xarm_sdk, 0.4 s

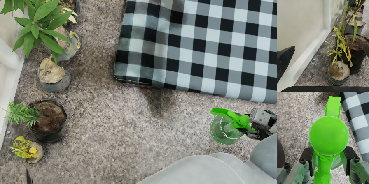R 108 -345 220, 41 35 -84, 64 -76 0, 35. L 298 340 228, 93 -24 -28, -26 -97 -1, 101. Camera 115 4 1329, 20 -10 -97, -47 -88 0
right.set_servo_cartesian([108.3, -344.5, 219.9, -179.8, -32.7, 40.0])
right.set_gripper_position(293)
left.set_servo_cartesian([298.1, 339.7, 228.2, -177.6, -73.7, -17.1])
left.set_gripper_position(850)

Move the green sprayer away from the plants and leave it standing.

right.set_servo_cartesian([77.8, -400.6, 217.0, -180.0, -31.9, 40.0])
right.set_gripper_position(0)
